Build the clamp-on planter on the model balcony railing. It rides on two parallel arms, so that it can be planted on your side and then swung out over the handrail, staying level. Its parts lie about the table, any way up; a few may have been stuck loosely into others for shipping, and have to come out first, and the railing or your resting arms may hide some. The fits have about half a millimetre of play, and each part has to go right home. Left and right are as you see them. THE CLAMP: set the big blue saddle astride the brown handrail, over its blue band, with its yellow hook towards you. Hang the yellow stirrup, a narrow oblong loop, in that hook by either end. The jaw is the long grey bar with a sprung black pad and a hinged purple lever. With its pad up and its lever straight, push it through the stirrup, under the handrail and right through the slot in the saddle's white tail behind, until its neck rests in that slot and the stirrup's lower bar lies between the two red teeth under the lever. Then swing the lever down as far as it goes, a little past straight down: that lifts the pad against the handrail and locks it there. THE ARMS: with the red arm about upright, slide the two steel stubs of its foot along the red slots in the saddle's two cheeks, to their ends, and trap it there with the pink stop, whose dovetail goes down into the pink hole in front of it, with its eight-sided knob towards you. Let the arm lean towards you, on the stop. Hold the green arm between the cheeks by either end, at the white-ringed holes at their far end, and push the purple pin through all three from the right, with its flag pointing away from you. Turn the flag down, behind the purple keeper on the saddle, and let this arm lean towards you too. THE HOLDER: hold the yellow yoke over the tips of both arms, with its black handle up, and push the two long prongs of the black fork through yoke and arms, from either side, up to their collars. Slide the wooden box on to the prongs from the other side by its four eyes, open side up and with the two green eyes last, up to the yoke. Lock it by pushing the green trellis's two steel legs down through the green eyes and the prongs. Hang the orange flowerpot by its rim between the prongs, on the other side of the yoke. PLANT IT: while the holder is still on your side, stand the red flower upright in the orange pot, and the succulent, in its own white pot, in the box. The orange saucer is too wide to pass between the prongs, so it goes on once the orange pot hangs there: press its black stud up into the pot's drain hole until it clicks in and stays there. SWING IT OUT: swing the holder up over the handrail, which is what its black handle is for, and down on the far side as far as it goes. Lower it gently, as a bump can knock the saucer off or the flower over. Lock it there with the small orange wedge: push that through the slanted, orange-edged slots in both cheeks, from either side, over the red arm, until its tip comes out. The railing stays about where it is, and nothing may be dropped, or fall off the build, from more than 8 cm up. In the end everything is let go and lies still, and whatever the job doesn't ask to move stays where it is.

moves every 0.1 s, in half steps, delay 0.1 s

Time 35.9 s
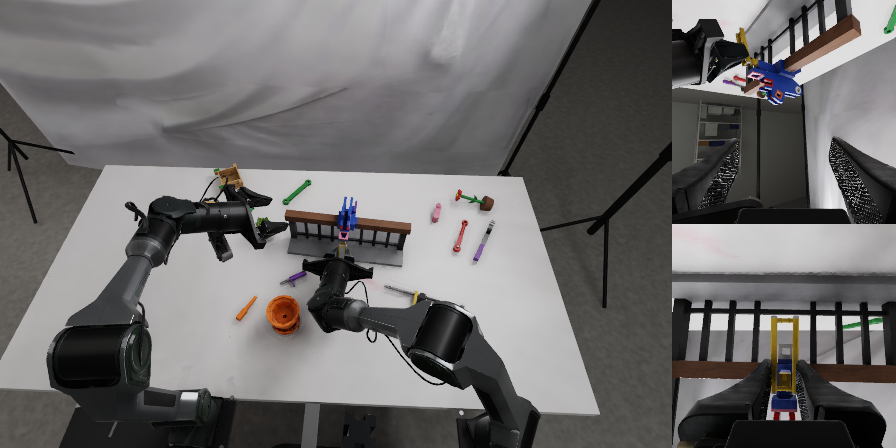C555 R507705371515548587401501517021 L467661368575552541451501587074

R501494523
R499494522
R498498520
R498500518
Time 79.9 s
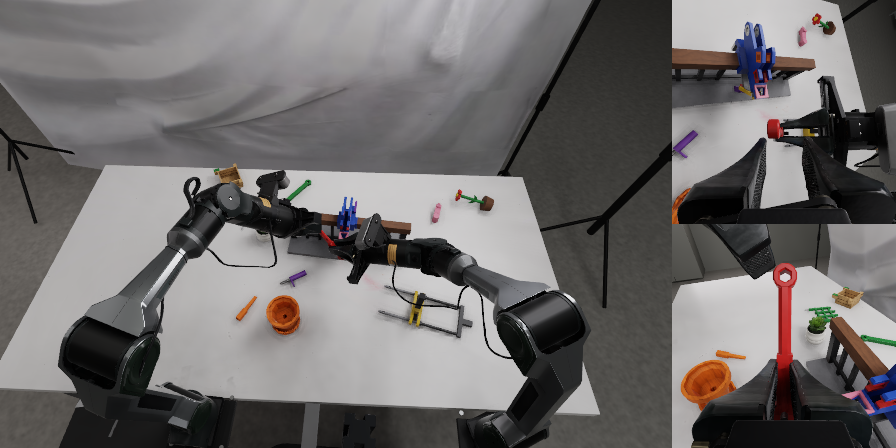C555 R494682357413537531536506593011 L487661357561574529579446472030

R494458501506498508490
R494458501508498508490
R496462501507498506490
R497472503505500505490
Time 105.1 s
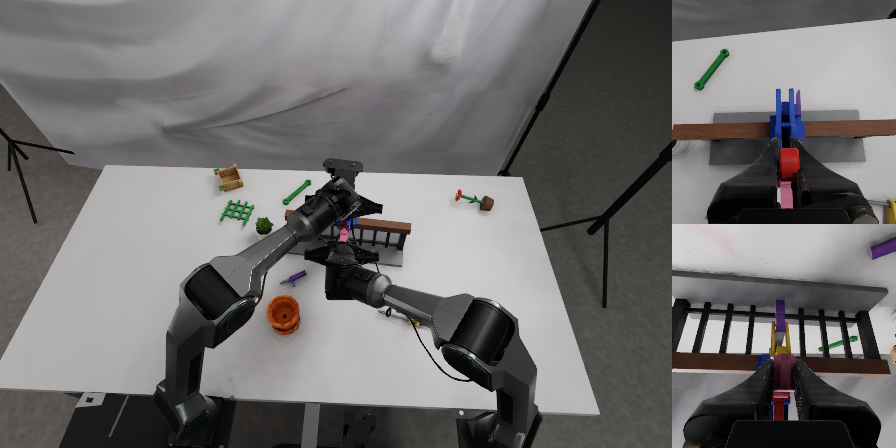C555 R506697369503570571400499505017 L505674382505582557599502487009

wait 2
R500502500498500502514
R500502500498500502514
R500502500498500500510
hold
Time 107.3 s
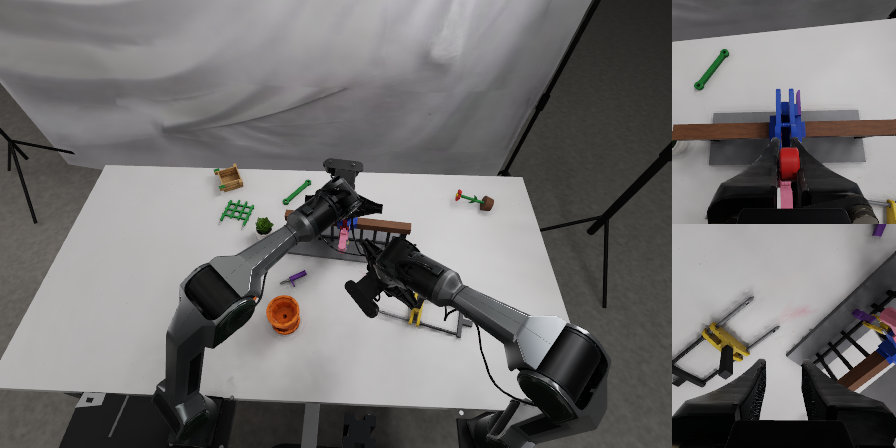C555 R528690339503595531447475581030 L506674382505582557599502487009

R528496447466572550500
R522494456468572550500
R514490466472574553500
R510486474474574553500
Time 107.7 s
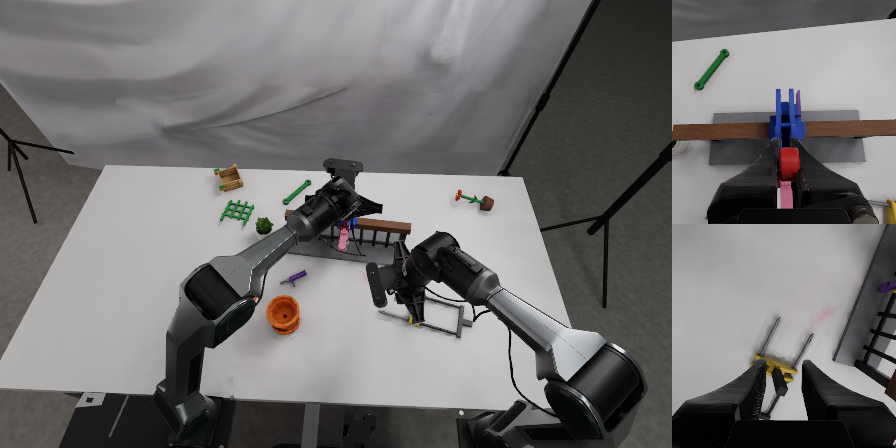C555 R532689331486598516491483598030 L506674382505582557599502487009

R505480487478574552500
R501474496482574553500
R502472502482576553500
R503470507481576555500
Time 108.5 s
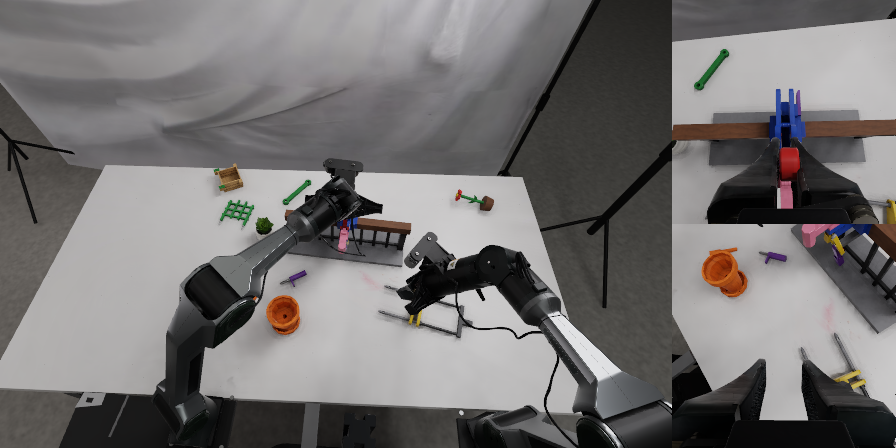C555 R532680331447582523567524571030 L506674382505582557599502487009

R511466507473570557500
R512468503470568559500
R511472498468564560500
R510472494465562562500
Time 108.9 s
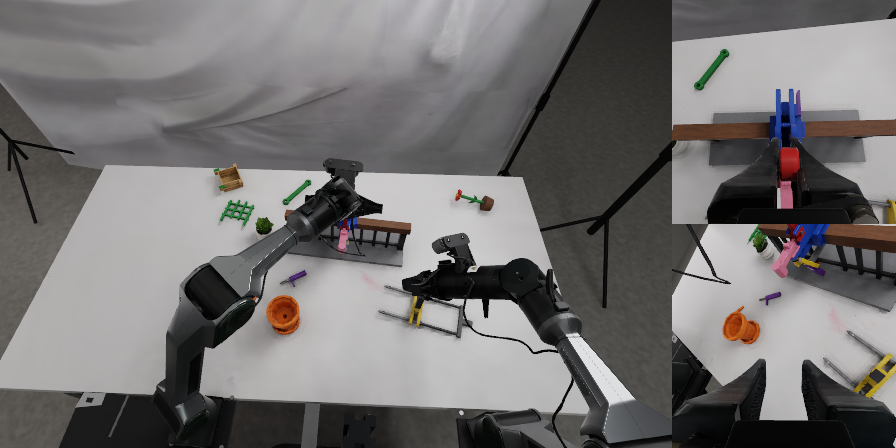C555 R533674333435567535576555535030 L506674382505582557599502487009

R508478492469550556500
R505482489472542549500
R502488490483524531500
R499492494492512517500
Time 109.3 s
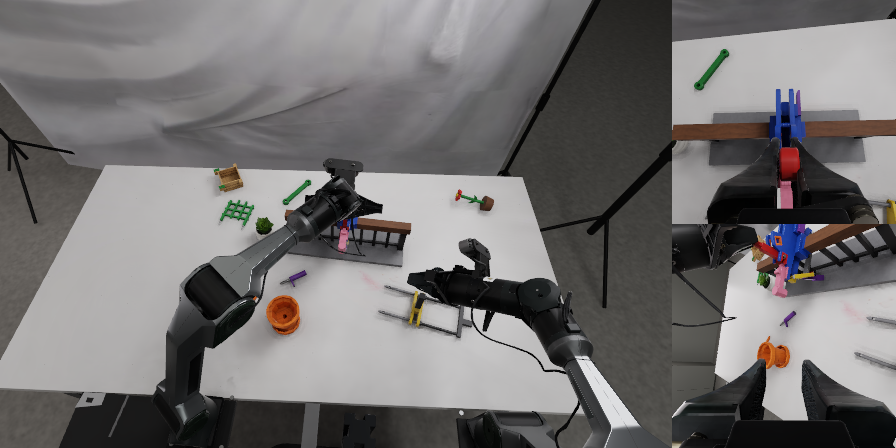C555 R535670334429554545562578504030 L506674382505582557599502487009

R499496496496504507500
R497498493
R499498494
R499498494
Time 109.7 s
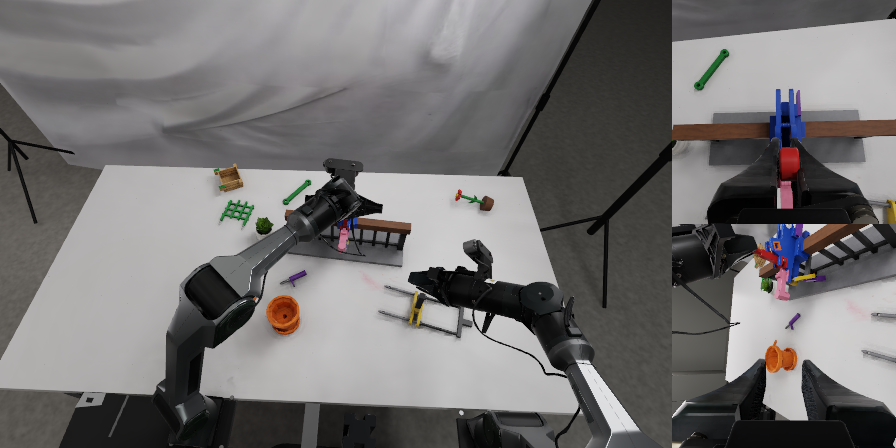C555 R535669334428552546559581500030 L506674382505582557599502487009

R497500493
R497500495
hold
hold
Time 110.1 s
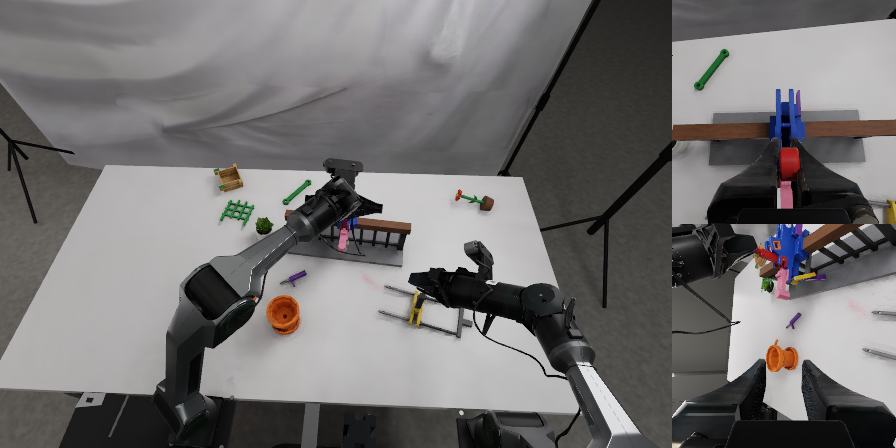C555 R535669333428552546558581500030 L506674382505582557599502487009

hold
hold
L497502487
L496504474
L494510462
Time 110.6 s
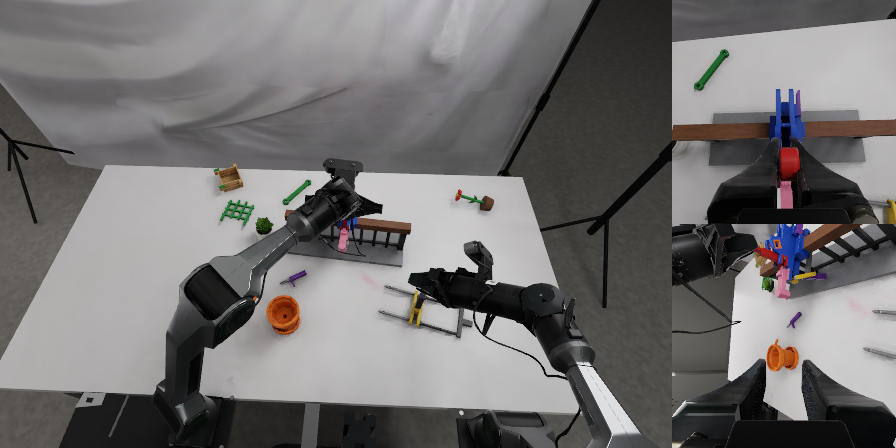C555 R535669333428552546558581500030 L505674382506582558599502487009

L492514455
L490520446
L489526440493498505492
L488534434490498506492
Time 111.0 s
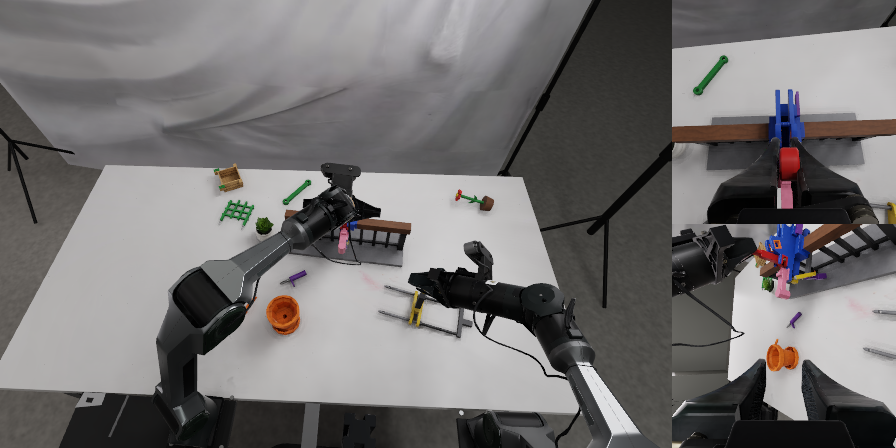C555 R535669333428552546558581500030 L505674380509578562599500486009

L488540427486496507492
L488538434484496509492
L489544430482496508492
L490550428479496510492
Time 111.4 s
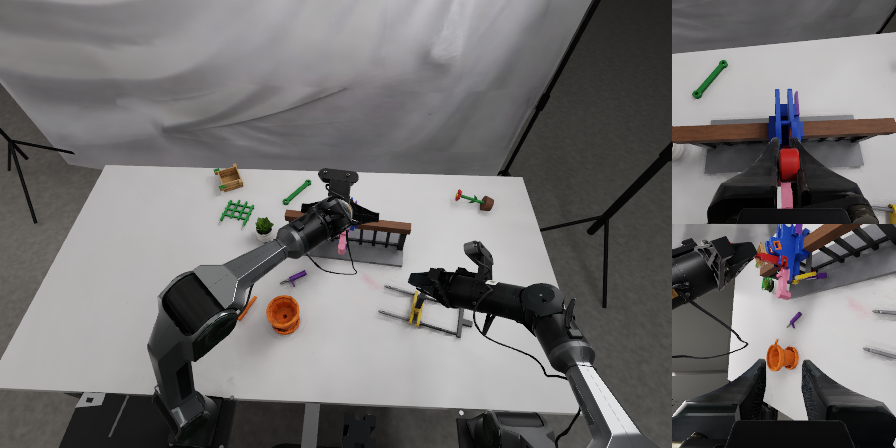C555 R535669333428552546558581500030 L505674379511575565599499485009

L490554426479496510492
L491552430479494512492
L491556430477494511492
L491562430477494511492
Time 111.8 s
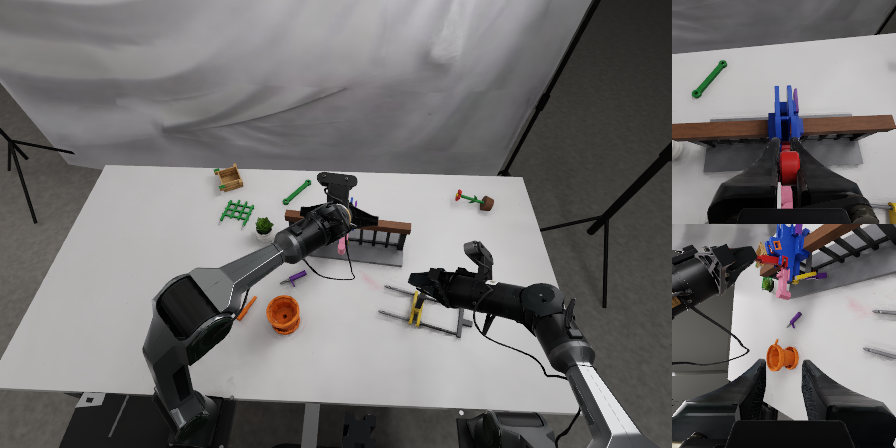C555 R535669333428552546558581500030 L504675377511574567599499485009

L492566428477496513492
L490570428477496513492
L490570428475494513492
L491570430473494512492
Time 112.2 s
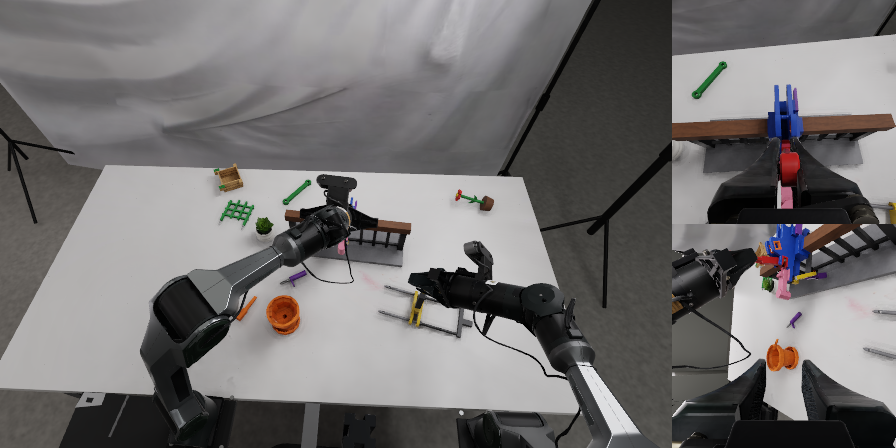C555 R535669333428552546558581500030 L504675376512573568599498484009

L491568430473494512492
L491568430472494514492
L491568430472494514492
L491568430472494514492
L491568432472494514492
L491568432472494514492
L491568432472494514492
L492558443477494511492
L494546454481496510492
L495534466486496507492
L497522479491498504492
L498512489493498503492
L498502498498500502492
L499504496498498502514
L499506494
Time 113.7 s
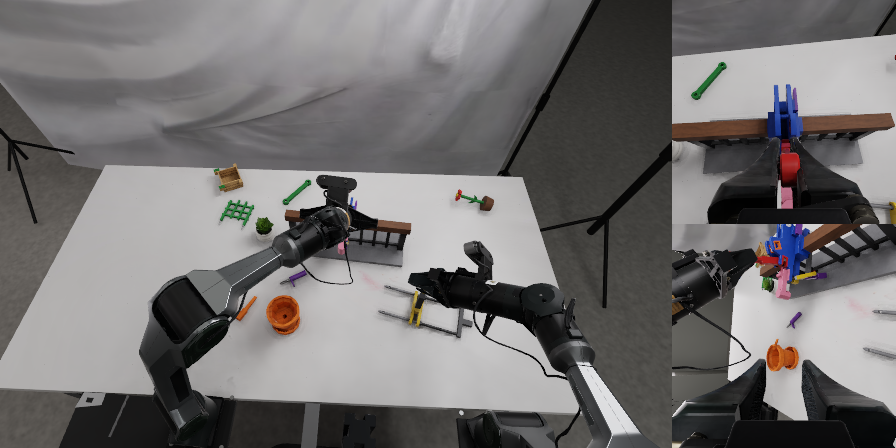C555 R535669333428552546558581500030 L504675376513572568599498483010

L497508493496498501496
L488516489493496505488
L484520488490494506500
L484520488490494506500
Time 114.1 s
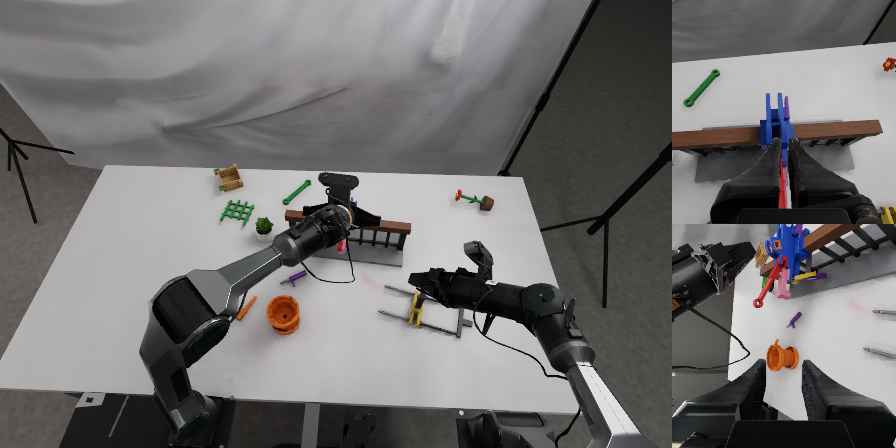C555 R535669333428552546558581500030 L506673377516570569598496482007

L486516489492496506500
L492512492495498505500
L495508495
L499506496
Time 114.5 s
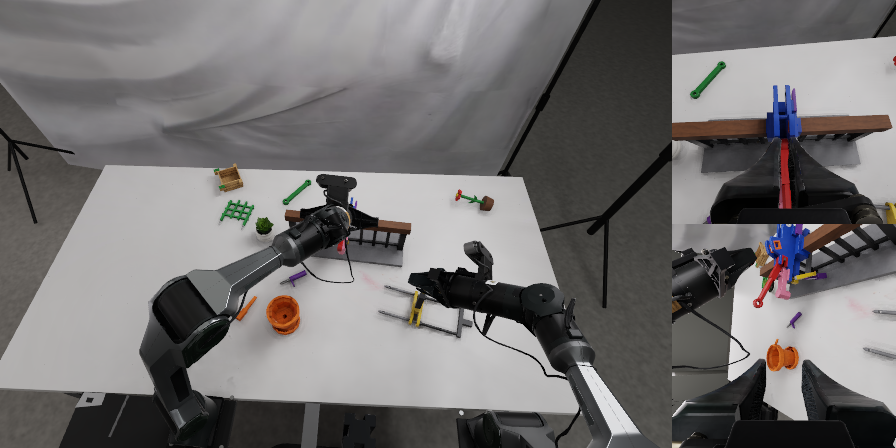C555 R535669333428552546558581500030 L504674376513573567599497484007

L501510488
L501514478
L500516471
L501508469
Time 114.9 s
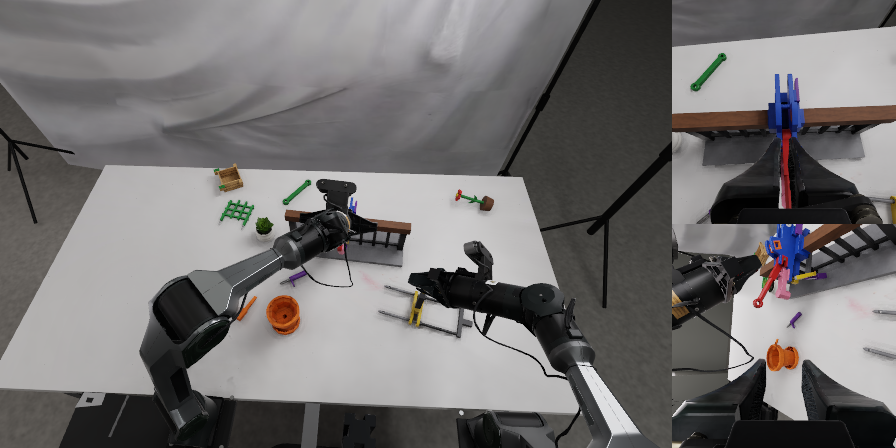C555 R535669333428552546558581500030 L504678374511575566599499485007

L503502476505500495500
L504500480505500495500
L505498485505502495500
L506494491505502495500
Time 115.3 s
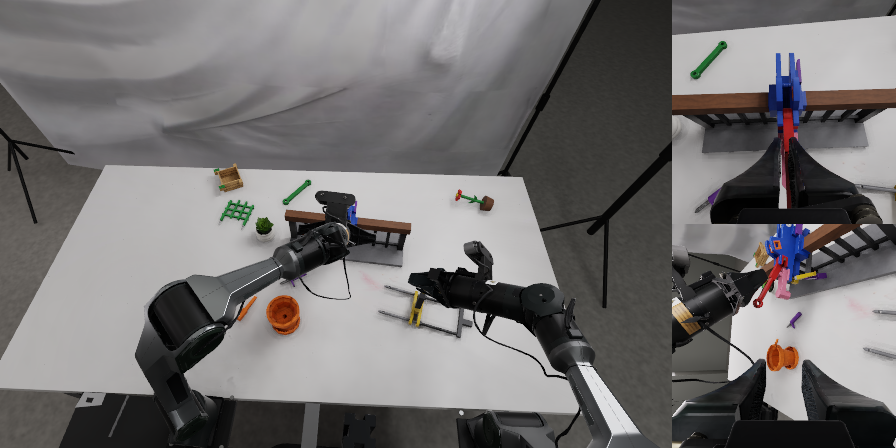C555 R535669333428552546558581500030 L503681370510575565599500486007

L508492494505502495500
L508494494505502495500
L506496491505502497500
L507498489505504497500
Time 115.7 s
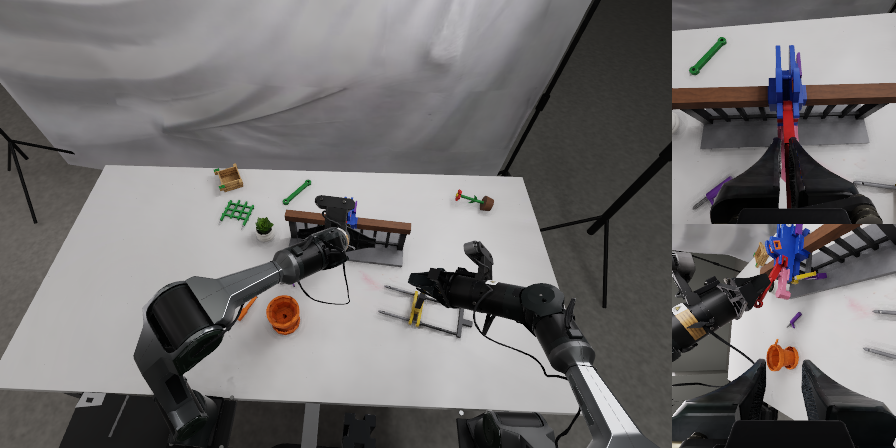C555 R535669333428552546558581500030 L503683368510575566599499486007

L506496491505504497500
L506496493
L505496495
L505496495
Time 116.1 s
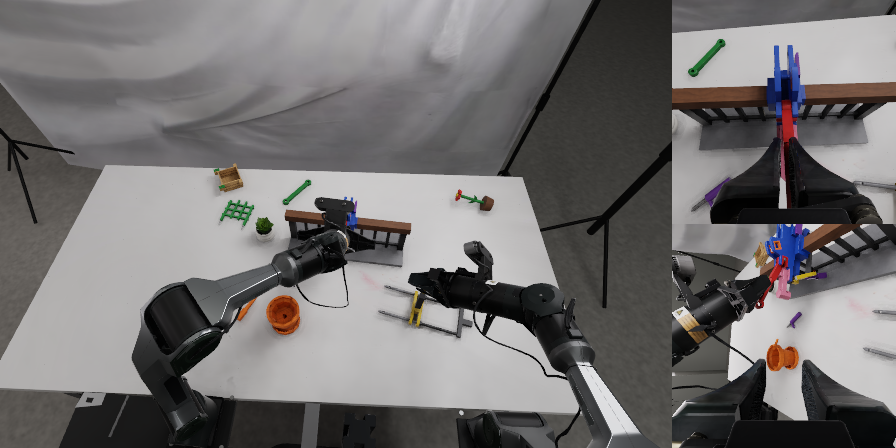C555 R535669333428552546558581500030 L503683368511574567599499485007

L505496495
L505496495
L503496497
hold
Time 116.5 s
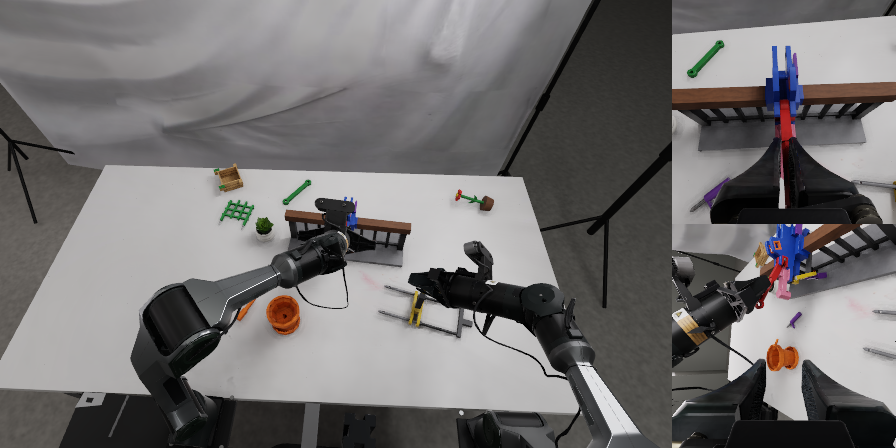C555 R535669333428552546558581500030 L503683367512573567599499484007

hold
hold
hold
R501498496 L500500500500498500513
R501498494502498500500 L500500500500498500513
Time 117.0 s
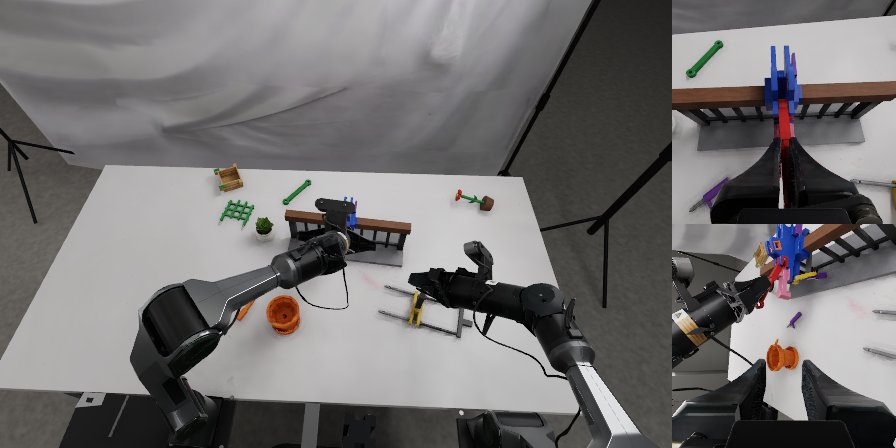C555 R535669333428552546558582500030 L503683367512573567599498484010

R501498494 L497484487500500500507
L490466473
L481450467501502504500
L475440466502504509500
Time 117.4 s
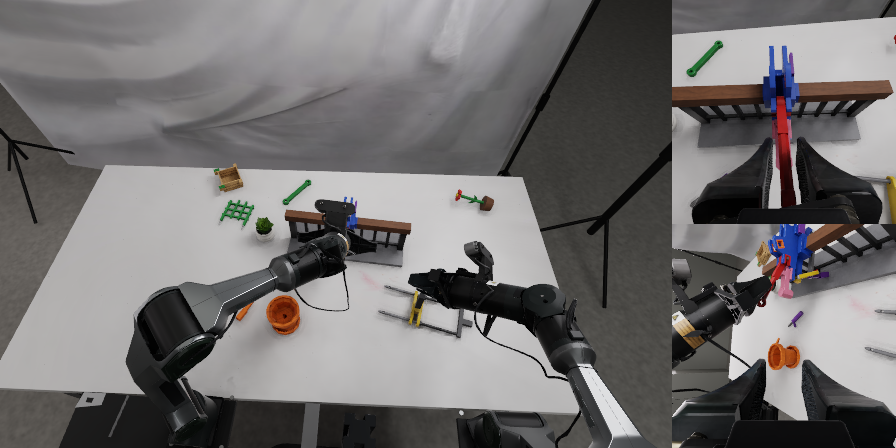C555 R535668333427551545558582501030 L503680365513573567599498484020

L456444486503510523500
L441448507503516533500
L417468520490522545506
L398488526476522552506
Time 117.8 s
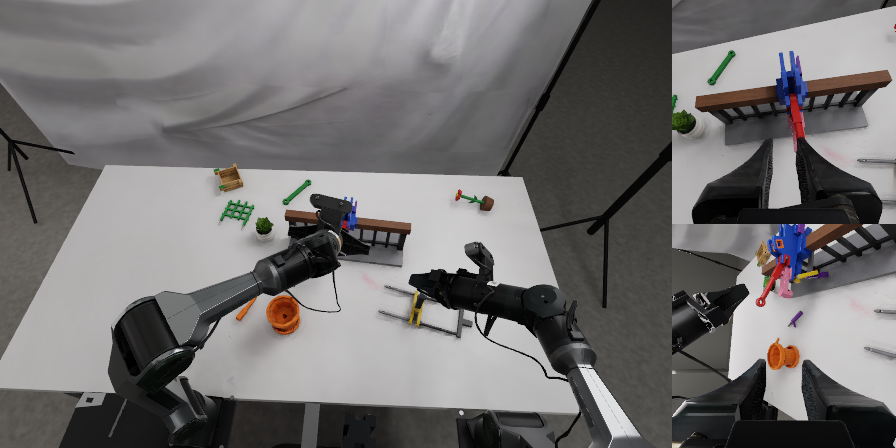C555 R535668332427551545558582501030 L497672362508574567597511476021

L390534514452526549509
L394574498435526545506
L412606488425536534500
L431620480422546525500
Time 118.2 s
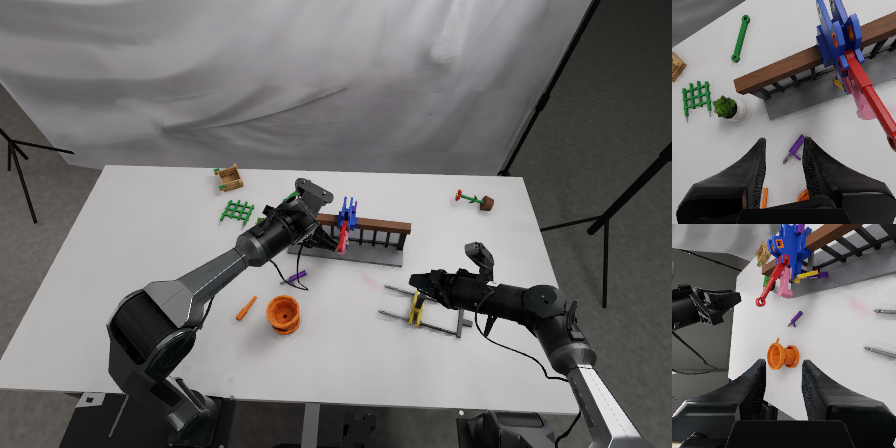C555 R535668332427551546558582501030 L479677364495589546587527458030

L445624479428558510500
L453626479434568501500
L464624488450564493500
L472626489464558488500
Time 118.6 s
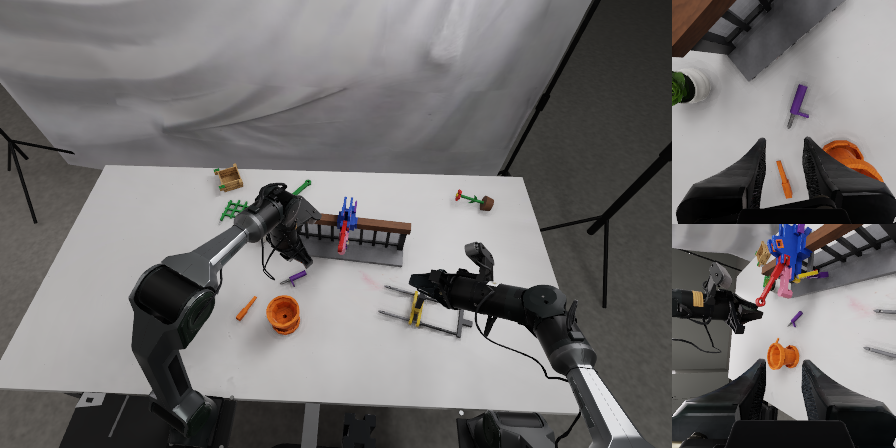C555 R535668332427551546558582501030 L469696362495599510567511426030

L481606494478542487500
L487586501489530487500
L495550503496516491500
L497524503497506495500
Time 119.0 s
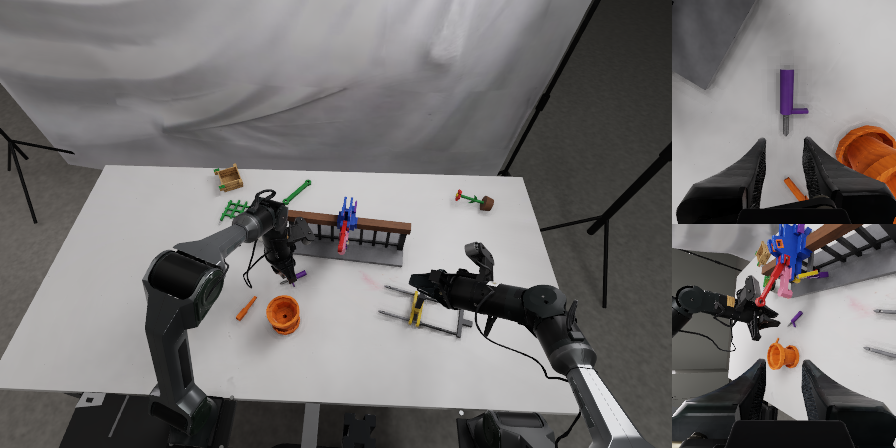C555 R535668332427551546558582501030 L465713361502600497547497412030

L499510504
L498506502
L497506503
L499504504
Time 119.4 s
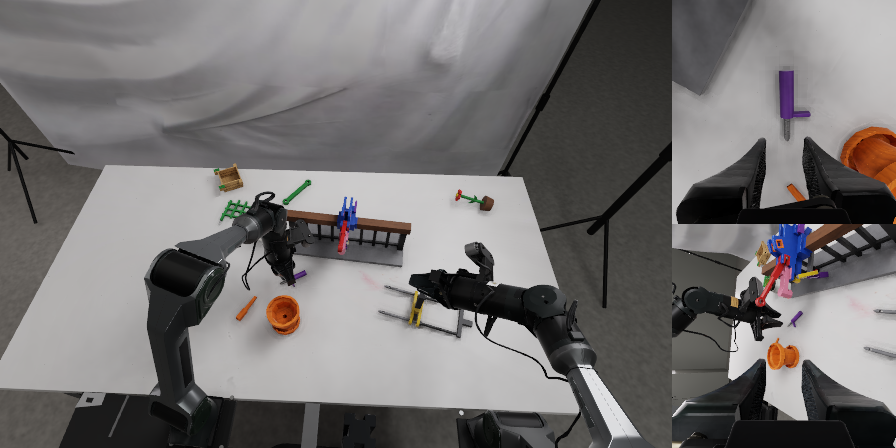C555 R535668332427551546558582501030 L465715361502600497545496411030

L500504502
hold
L501498504
L501498504
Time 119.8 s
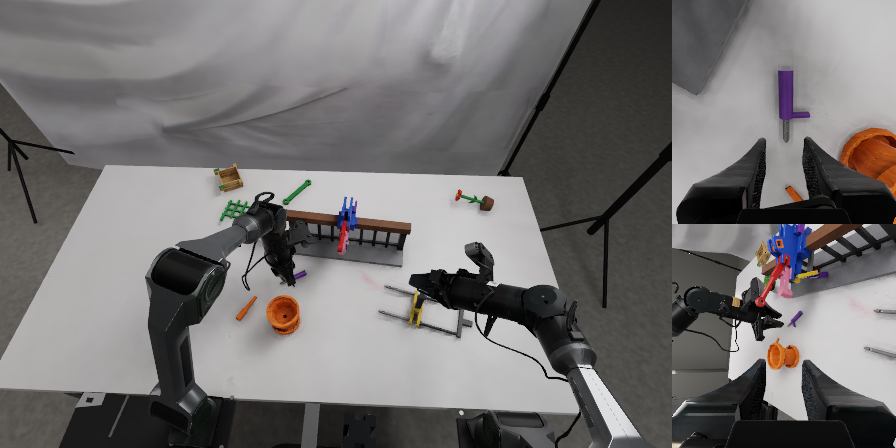C555 R535668332427551546558582501030 L465715361503600496546495411030

L501498504
hold
hold
hold
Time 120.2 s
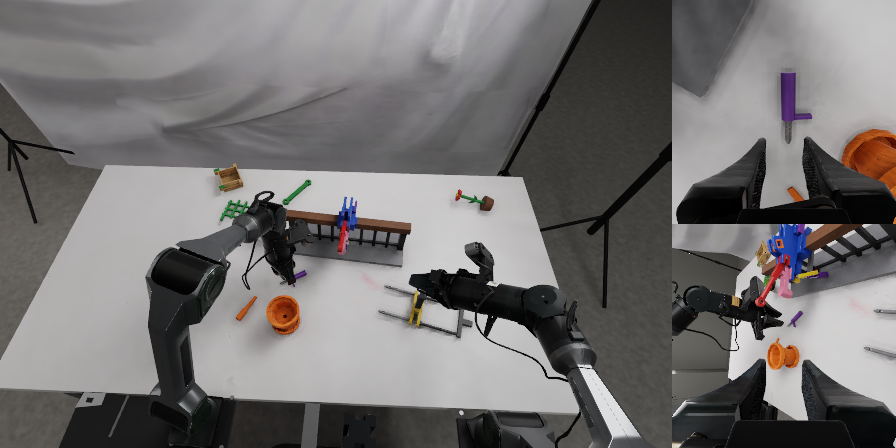C555 R535668332427551546558582501030 L466715361503600496546495411030

hold
L499518494
L500534492
L499544487500502500500
L497544485
L497530487
L498524489
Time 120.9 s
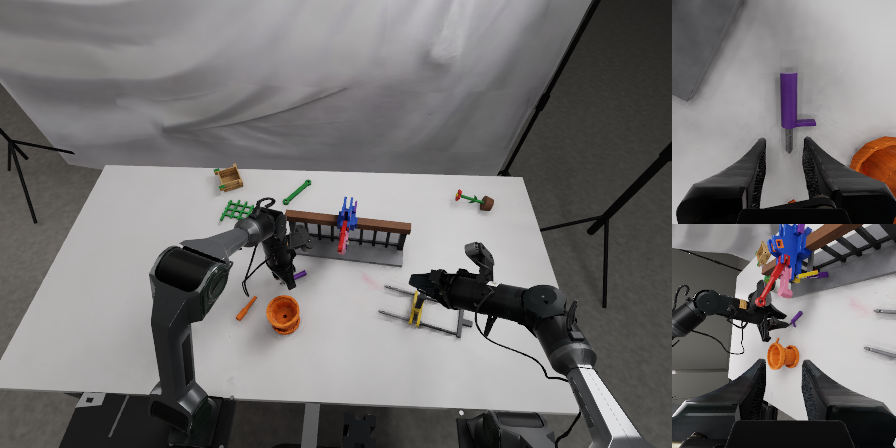C555 R535668332427551546558582501030 L465721361504600497545495411030

L500522490
L500524490
L500524490
L501524488
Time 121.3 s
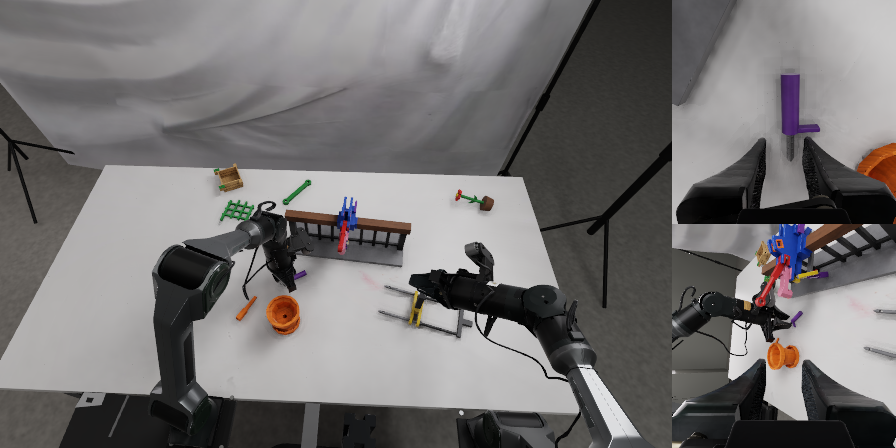C555 R535668332427551546558582501030 L465723361504600497546496411030

L501524488
L501520488
L501514488498502502470
L501510488498502502470
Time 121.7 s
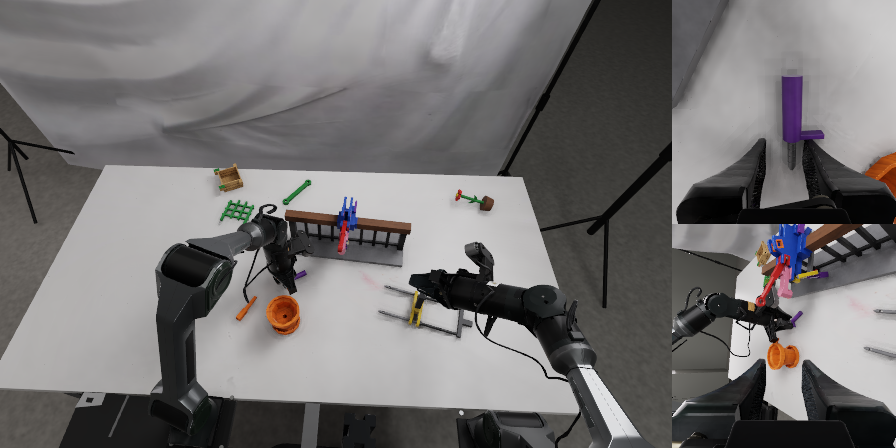C555 R535668332427551546558582501030 L465726361504600497546496411023

L501508488498502502484
L499508485498502502495
L499508485498502502495
L501508488498502502495
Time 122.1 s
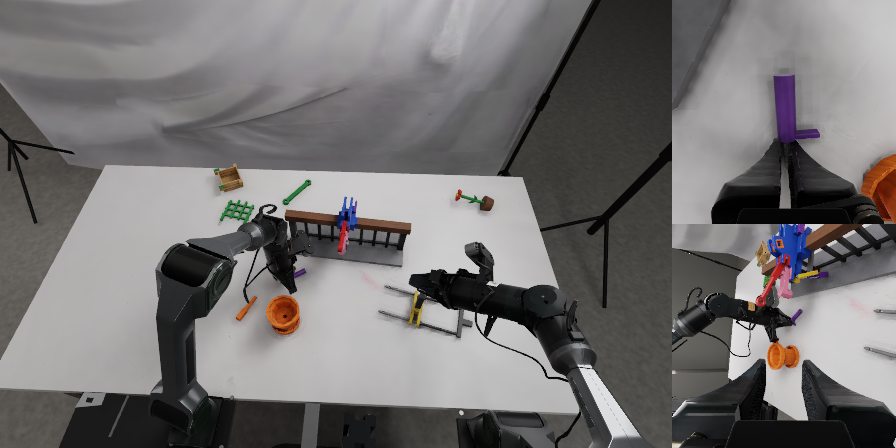C555 R535668332427551546558582501030 L465726361504600498546496411006

L501508488
L501506488
L501506488
L501508488
L501508488
L501506488
L501508488
L501508488
L501480488
L501452488498502500495
L513412499512506494495
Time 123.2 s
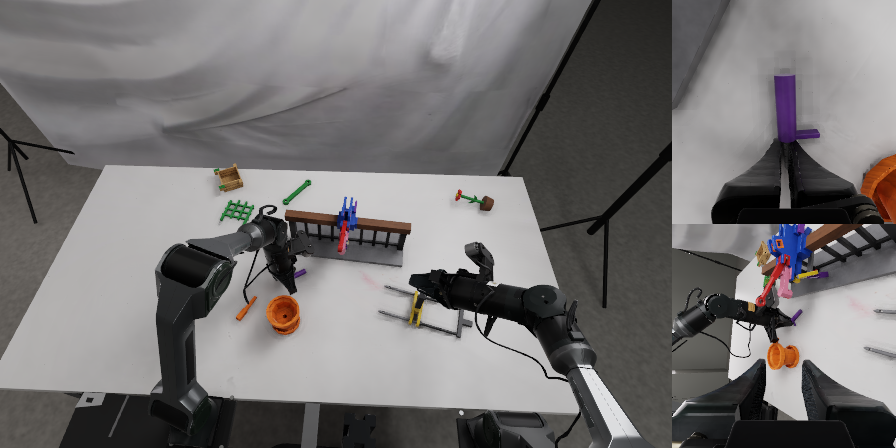C555 R535668332427551546558582501030 L466725360504600497545496411006

L523380516527510488495
L528360531548520486495
L527352537560528487495
L518362547573532496495
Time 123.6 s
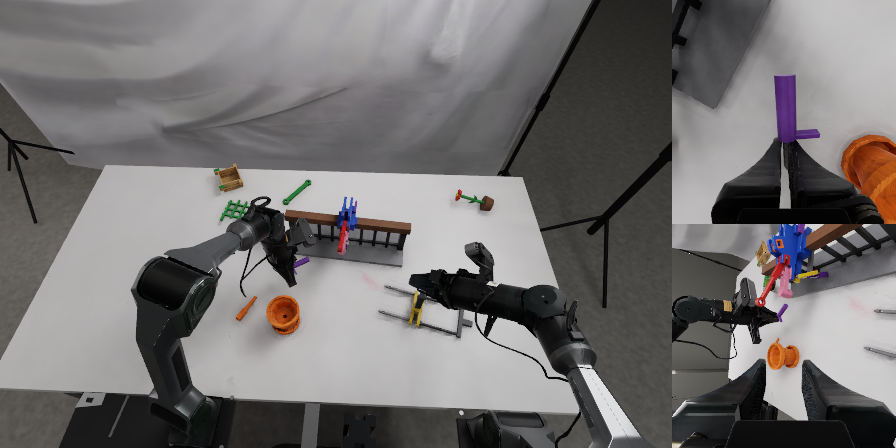C555 R535668332427551545558582501030 L469708362510599512539507408006

L511370558580534502495
L514380563583536506495
L518384564583538506495
L534388557583542506495
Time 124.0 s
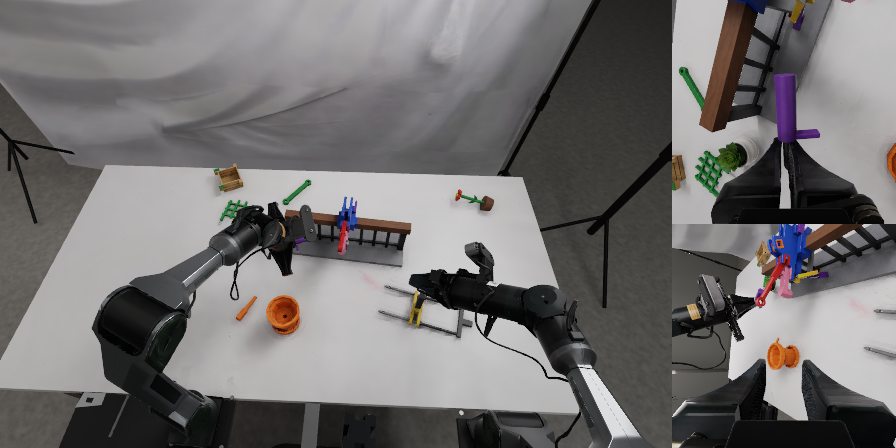C555 R535668332427551545558582501030 L472690369516586548521544413006

L548388552581546506495
L568388536577550503495
L581386524574554498495
L598394500569560493495
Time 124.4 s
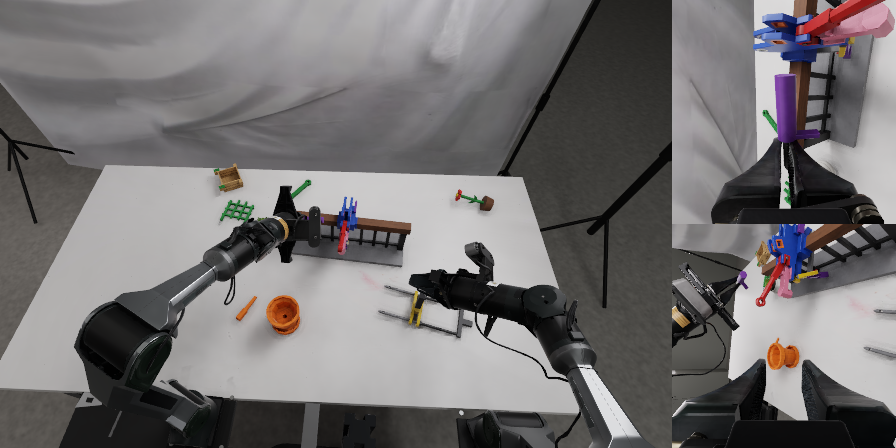C555 R535668332427551545558582501030 L479676377529562573497577436006

L611400482563566492495
L621414454556572490495
L626424434549576491495
L627448412535582490495
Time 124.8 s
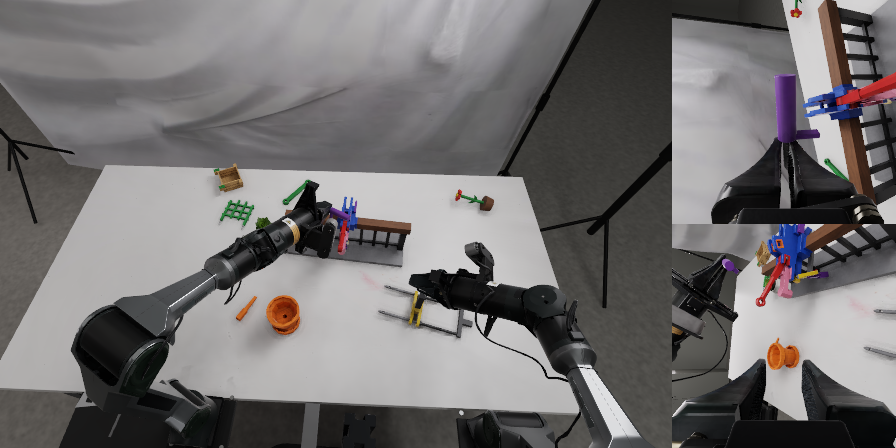C555 R535668332427551545558582501030 L496664374559536572481593469006

L622466396527584492495
L614496386514588493495
L605514382507588495495
L592528400501580494495
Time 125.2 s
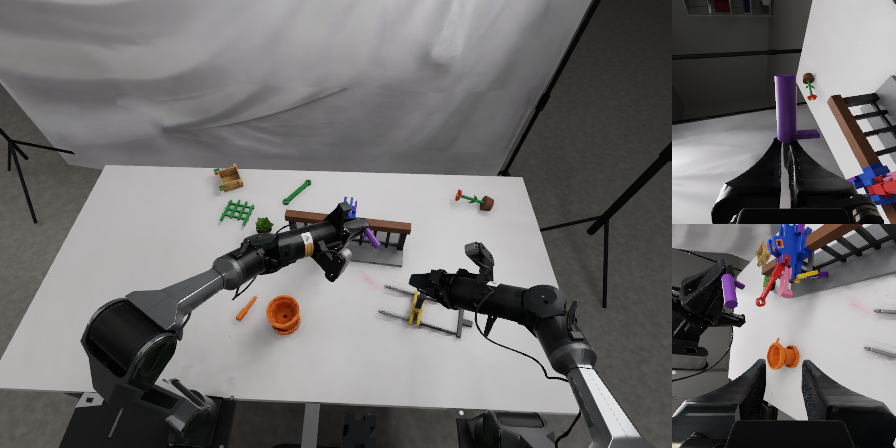C555 R535668332427551545558582501030 L515663359587526541475596492006

L584536419499570494495
L566536453500550492495
L552530479502534490495
L532510495504516491495
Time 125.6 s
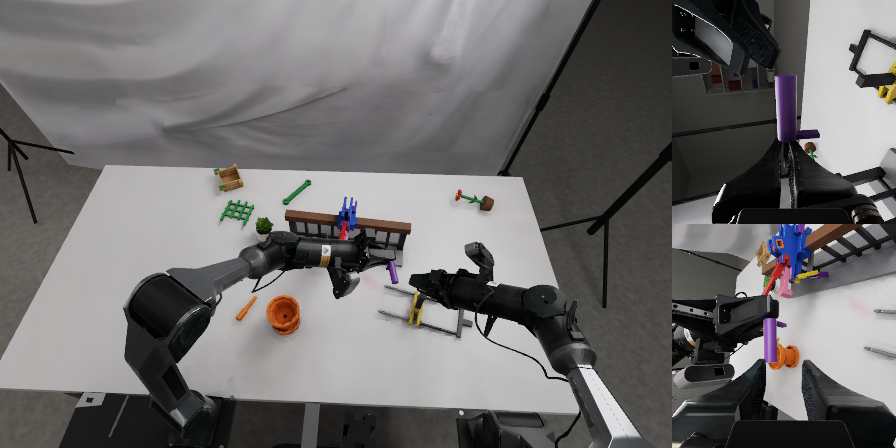C555 R535668332427551545558582501030 L528672347597525506475597499006

L516492500504508493495
L510480502503502495495
L507476504501500494495
L505478505
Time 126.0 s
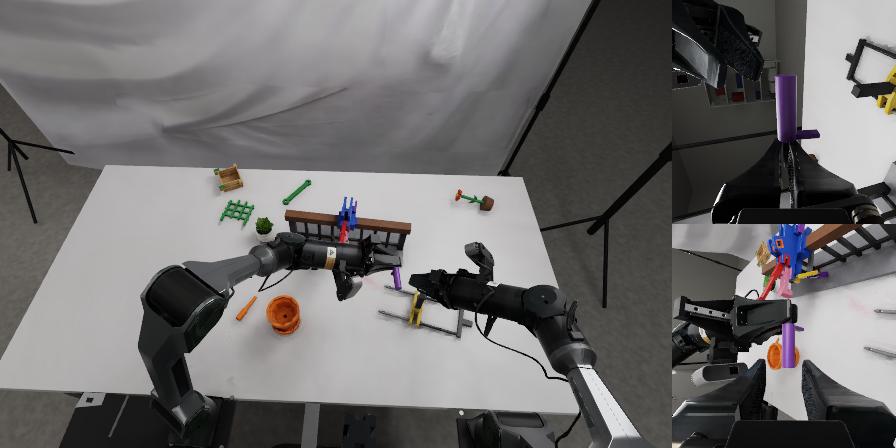C555 R535668332427551545558582501030 L531675346597524501476597501006

L505478505
L503482505
L502486502
L500492500
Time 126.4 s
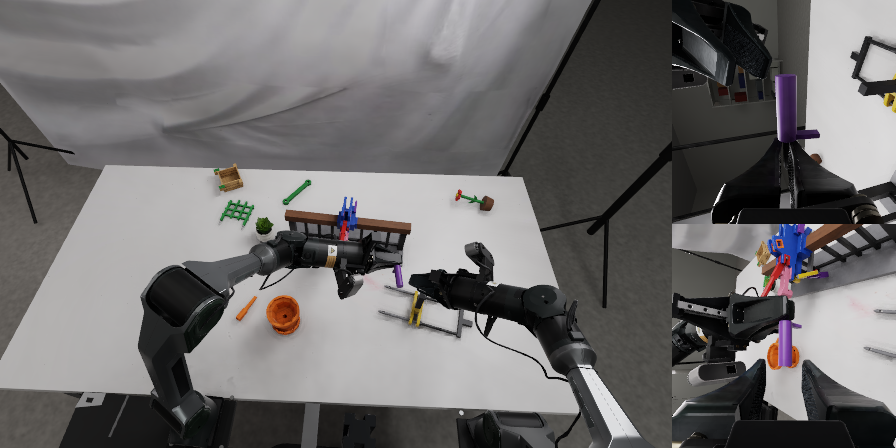C555 R535668332427551545558582501030 L531673347597522501478597501006

L500494500
L500496500
hold
hold
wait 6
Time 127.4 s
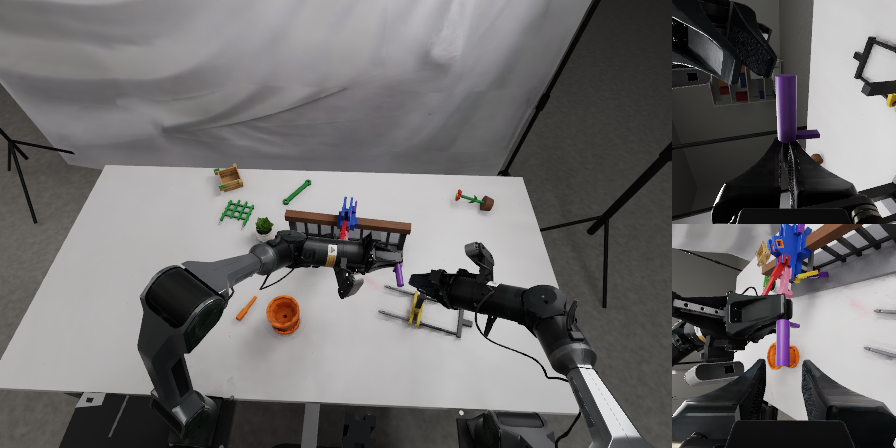C555 R535668332427551545558582501030 L531673347598522501478598501006

R484510507502502502500
R473518512
R468522515503504503500
R473522520503506503500
R479520520
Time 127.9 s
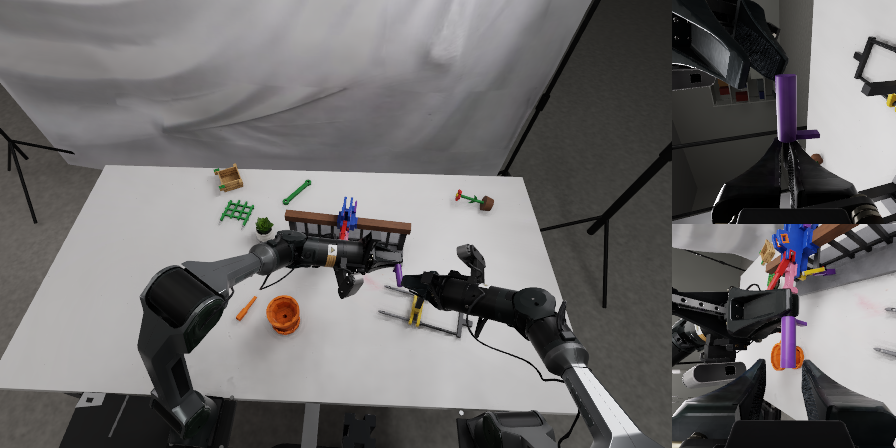C555 R531670333426549546556583502030 L531673347598522501478598501006

R483518519
R486516515
R487516513
R487516513
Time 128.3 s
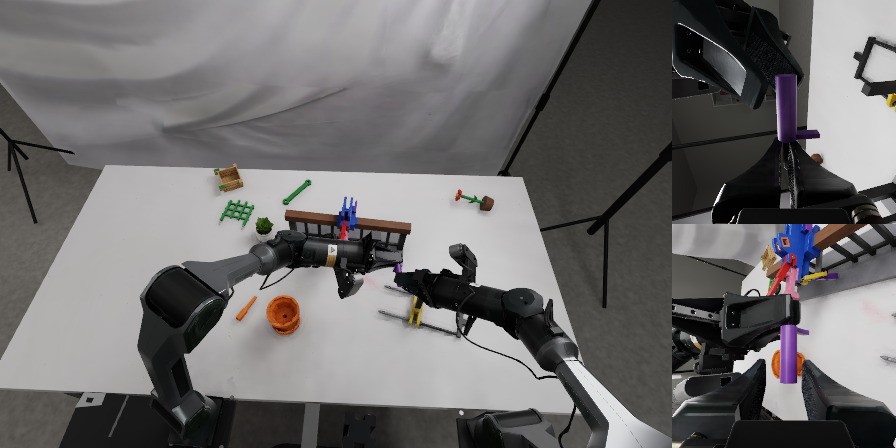C555 R529672335426547548555584502030 L531673347598522501478598501006

R487516513
R491514510
R496512507498500498471
R499508506498500498471
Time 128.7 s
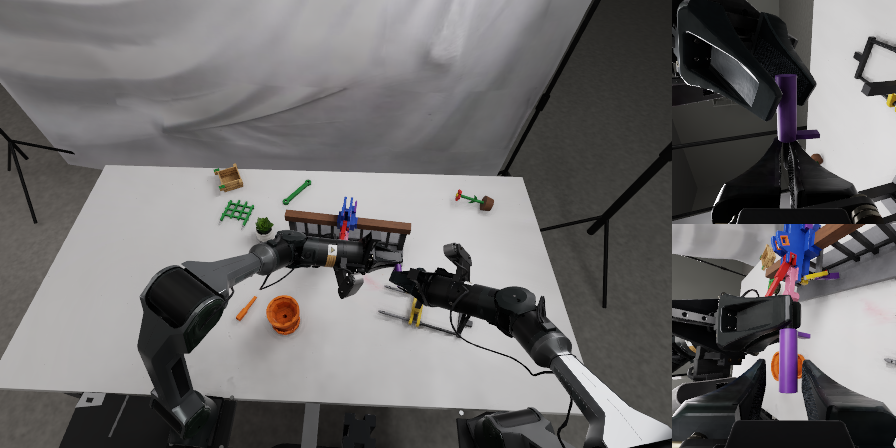C555 R527673337427548548555584501023 L531673347598522501478598501006

R497508505498500498485
R497506503498500498488
R497506503498500498488
R497506503498500498488
